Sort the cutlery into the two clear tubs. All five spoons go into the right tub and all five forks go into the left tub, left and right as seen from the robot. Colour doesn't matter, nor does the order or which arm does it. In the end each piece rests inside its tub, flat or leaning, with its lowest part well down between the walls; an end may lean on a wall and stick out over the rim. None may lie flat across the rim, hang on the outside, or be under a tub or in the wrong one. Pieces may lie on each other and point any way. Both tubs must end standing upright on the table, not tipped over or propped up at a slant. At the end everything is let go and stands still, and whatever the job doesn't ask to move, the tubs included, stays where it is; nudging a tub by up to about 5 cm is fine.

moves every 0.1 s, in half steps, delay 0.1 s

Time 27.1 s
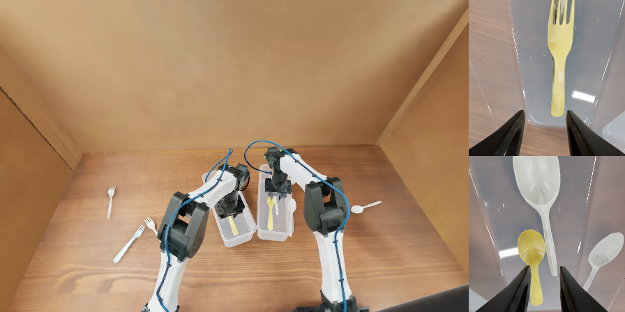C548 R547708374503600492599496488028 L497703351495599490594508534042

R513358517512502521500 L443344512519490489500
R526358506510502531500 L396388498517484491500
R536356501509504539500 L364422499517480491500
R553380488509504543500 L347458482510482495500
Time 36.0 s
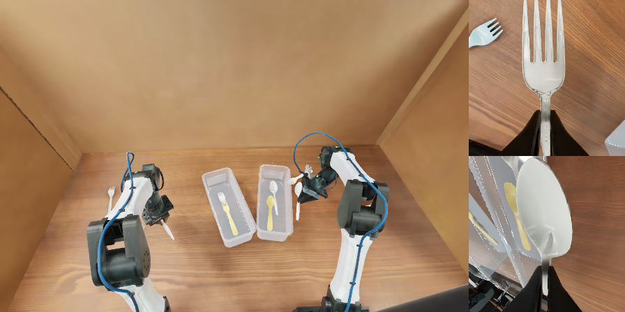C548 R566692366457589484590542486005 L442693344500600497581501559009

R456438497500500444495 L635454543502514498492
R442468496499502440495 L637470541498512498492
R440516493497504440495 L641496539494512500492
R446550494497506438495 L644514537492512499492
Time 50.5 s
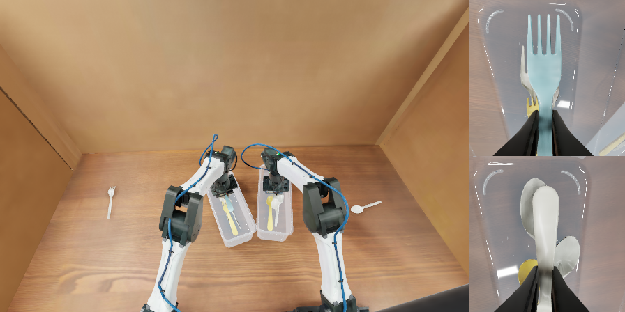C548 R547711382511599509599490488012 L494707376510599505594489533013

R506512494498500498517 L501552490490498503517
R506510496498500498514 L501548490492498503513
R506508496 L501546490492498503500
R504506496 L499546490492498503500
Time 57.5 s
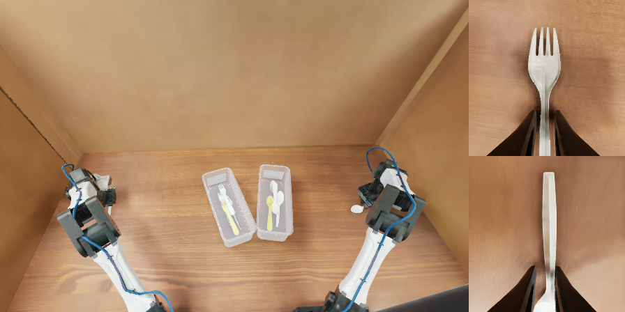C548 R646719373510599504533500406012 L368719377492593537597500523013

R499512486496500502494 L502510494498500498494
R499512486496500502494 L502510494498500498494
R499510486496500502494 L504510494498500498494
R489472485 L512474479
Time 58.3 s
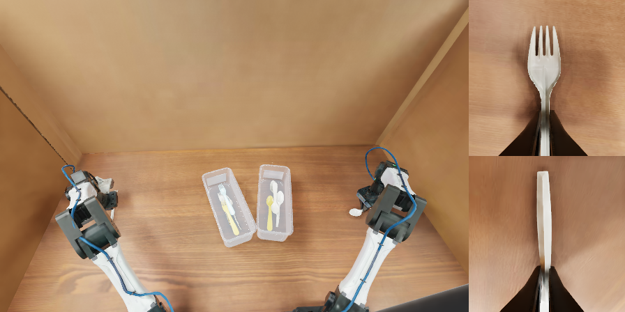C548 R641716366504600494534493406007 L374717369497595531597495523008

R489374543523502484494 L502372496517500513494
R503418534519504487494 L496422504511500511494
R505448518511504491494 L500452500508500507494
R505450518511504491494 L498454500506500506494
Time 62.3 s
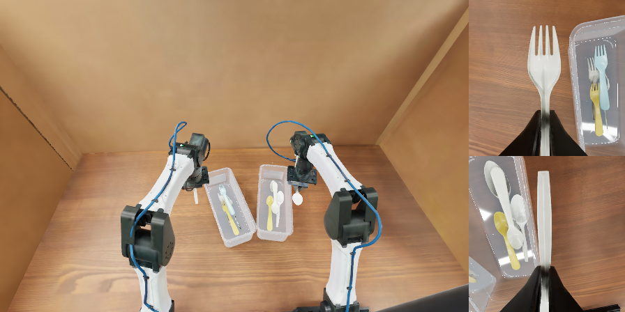C548 R561683371504600500598496483007 L468678370489597522597506522008

R401590510496496506494 L616550525500474506494
R433630511494504504494 L587592523500476506494
R474644500490506501494 L539630515500480506494
R495646488484506499494 L507648511500484506494
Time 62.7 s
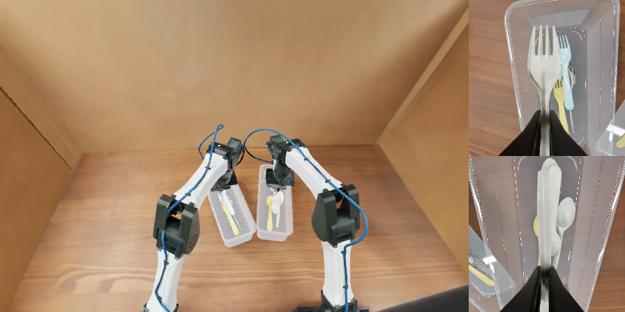C548 R544692374500600505600500490007 L490687373486597519596508528008

R501616486486504499494 L488626495495488508493
R501590486488504499494 L485600491493492510494
R501568490490504501494 L488564497495494508494
R499560490490504501494 L490544499500496506494
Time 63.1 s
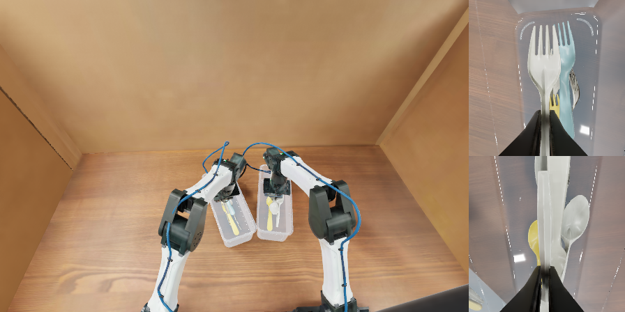C548 R544706373501600502599499489007 L490707373485597518594509532008

R501552490490502499522 L490530499500496506522
R501546490490502499522 L490522497498498506522
R501542490490502501516 L490514501498498506515
R501540492490502501500 L492514501500498506500
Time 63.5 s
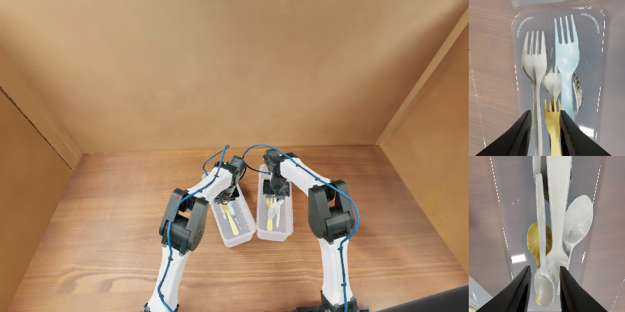C548 R544707373501600502599499489028 L490709373485597518594509533028

R501542492490502501500 L492514501500498506500
R501540492490502501500 L492514501500498506500
R501494492492502499514 L492476501498498506514
R500440494496502500514 L494436500498498504514
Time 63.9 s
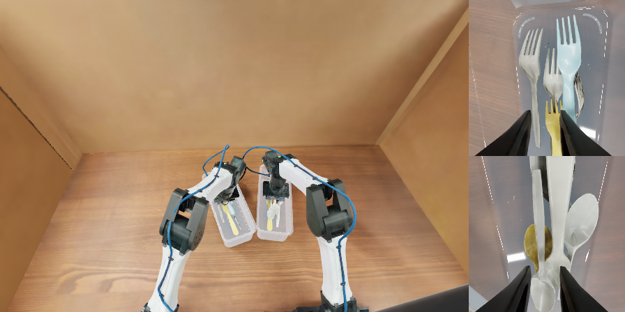C548 R544711372502600498599498489035 L489710372482597517594511533035

R498386506502502502507 L501388510504498500507
R492348525512502505500 L508358523512498497500
R492346529516502505500 L508358523512498495500
R492358525517500507500 L508370521512500495500
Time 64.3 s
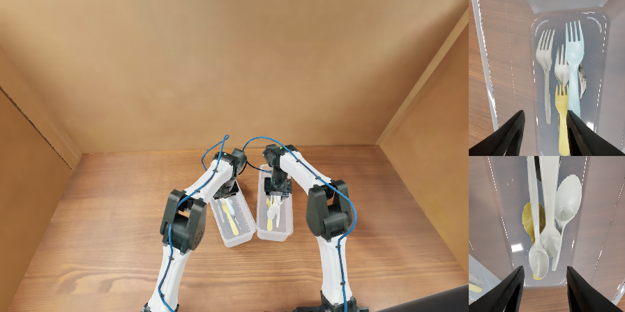C548 R545698370504600492599495488041 L488696371480597513593515533042

R494404520516500505500 L507414517512500495500
R495442516512500505500 L505460514508500497500
R497466508508500503500 L502488504
R497472508508500503500 L502488504
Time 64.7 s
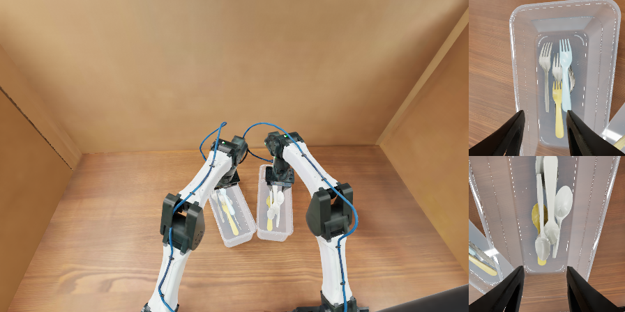C548 R544686372502600496599497488041 L489684373482597517593512534042

R498476506506500502500 L502488504
R498474506506500502500 L502488504
R498478506506500502500 L502490504
R498484504 L502492502
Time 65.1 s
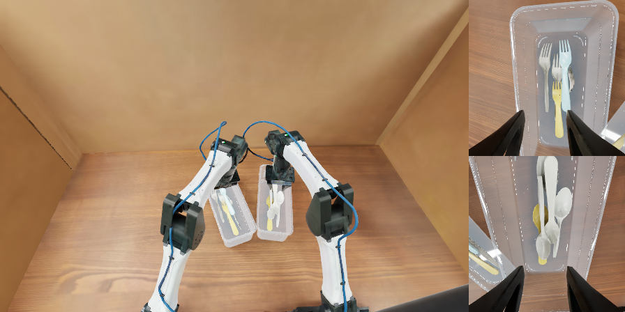C548 R544684373502600497599498488041 L489683374482597518593511534042

R498490500 L500496502
R498490500
R500490500
R500490500
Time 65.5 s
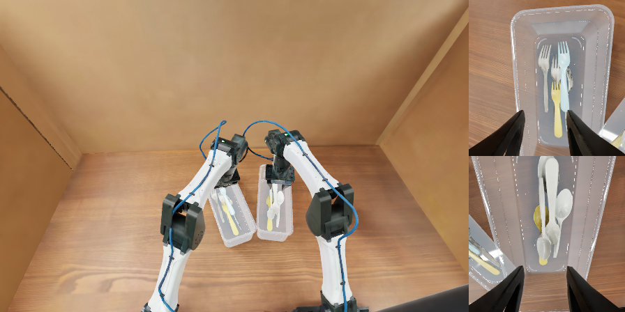C548 R544684373502600497599498488041 L489682374482597518594511534042

R500490500
R500490500
R500492500
R500496500
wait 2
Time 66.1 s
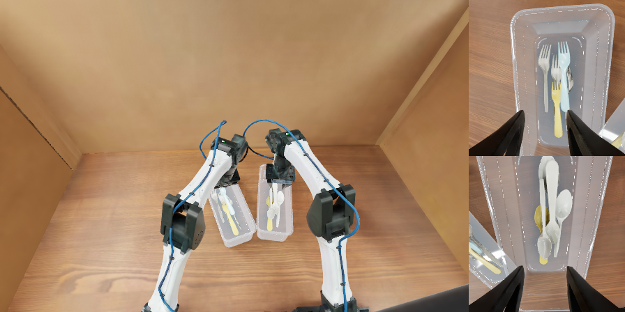C548 R544682373501600499599499488041 L489682374482597518593511534042

hold
hold
hold
hold
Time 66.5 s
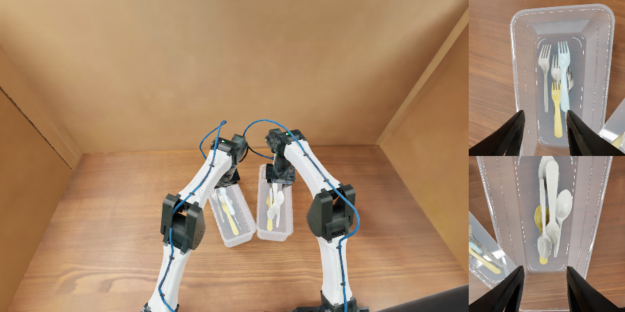C548 R544682373501600499599499488041 L489682374482597518593511534042

hold
hold
hold
hold
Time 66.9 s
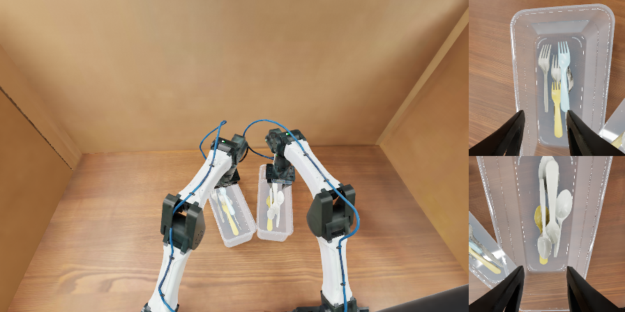C548 R544682373501600499599499488041 L489682374482597518593511534042

hold
hold
hold
hold
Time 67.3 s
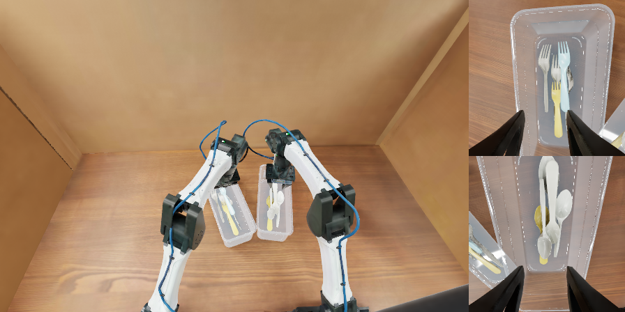C548 R544682373501600499599499488041 L489682374482597518593511534042

done
